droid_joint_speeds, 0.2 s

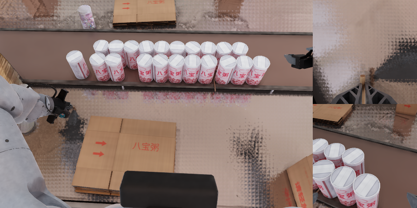R joints -43 -13 47 -83 67 35 26, 560 -396 302, 76 33 -57, 39 -92 -2, 82. L joints -10 -53 94 -66 -27 -24 17, 500 423 19, 50 -20 -84, -72 43 -54, 3. Camera 9 4 880, 51 6 -86, 6 -100 -3

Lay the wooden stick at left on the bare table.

[0.00, 0.00, 0.00, 0.00, 0.00, 0.00, 0.00, 0.01, 0.07, -0.01, -0.02, 0.06, -0.01, -0.01, 0.00, 1.00]
